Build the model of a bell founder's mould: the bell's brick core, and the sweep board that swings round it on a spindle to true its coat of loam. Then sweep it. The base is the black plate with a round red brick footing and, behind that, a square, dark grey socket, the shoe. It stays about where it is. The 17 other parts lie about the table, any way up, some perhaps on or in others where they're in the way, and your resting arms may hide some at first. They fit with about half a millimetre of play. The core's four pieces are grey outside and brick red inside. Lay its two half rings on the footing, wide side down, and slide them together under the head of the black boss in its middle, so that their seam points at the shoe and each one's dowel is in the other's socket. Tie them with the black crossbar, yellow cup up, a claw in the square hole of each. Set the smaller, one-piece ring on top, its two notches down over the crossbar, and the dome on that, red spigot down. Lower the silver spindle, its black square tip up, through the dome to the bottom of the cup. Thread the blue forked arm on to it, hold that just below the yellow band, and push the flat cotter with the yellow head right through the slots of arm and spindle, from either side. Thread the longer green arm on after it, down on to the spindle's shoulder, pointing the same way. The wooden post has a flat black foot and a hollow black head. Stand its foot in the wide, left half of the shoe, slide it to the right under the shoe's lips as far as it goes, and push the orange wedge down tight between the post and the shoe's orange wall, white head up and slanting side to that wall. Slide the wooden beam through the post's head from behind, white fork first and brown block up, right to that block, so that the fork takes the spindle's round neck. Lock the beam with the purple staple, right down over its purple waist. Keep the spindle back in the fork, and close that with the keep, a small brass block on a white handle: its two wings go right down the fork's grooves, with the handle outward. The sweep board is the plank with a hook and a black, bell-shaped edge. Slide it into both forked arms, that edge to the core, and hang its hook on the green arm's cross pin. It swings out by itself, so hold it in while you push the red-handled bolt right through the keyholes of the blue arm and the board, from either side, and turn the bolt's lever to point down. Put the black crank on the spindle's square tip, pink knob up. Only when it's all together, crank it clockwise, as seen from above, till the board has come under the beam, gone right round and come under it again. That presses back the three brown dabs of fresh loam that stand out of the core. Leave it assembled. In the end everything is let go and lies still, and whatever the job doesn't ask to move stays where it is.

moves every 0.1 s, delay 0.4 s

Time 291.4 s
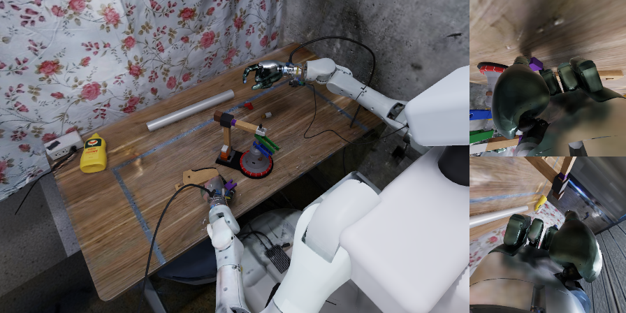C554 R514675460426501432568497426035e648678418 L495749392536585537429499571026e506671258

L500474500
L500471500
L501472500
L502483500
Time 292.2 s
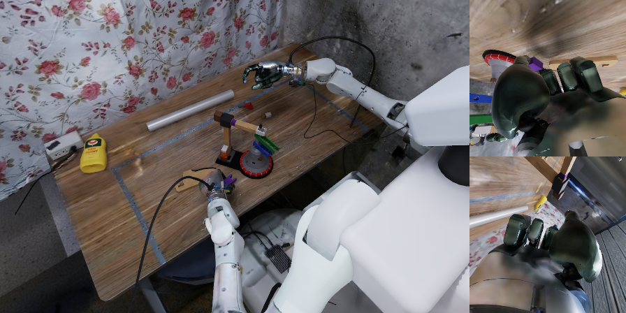C554 R514675460426501432568497426035e648678418 L495737392536586536429500571026e504667255

hold
L501488502500502503490
L501477505499504506490
L502463513498508515490
L502456517497511522490
L505449523497514525490
L505449523496515527490
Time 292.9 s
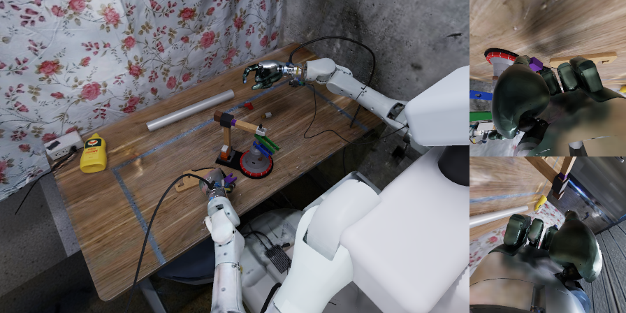C554 R514675460426501432568497426035e648678418 L495732393532589533432497573026e501664256

L504449523496516527490
L505450523497516527490
L504451522497515528490e482499528
L505453521496515528490e486504529
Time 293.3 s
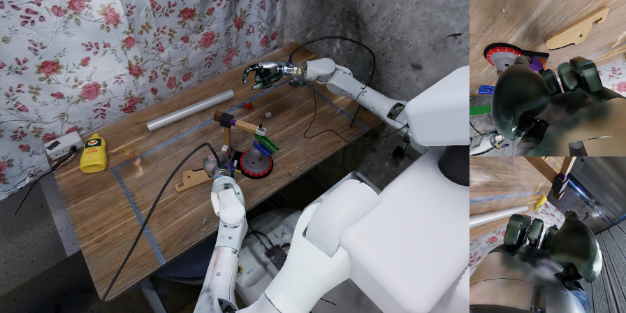C554 R514675460426501432568497426035e648678418 L495716399504597522451482585026e492658262

L505454521496516527490
L504453521497516527490
L504455521497515528490
L505457521497515528490
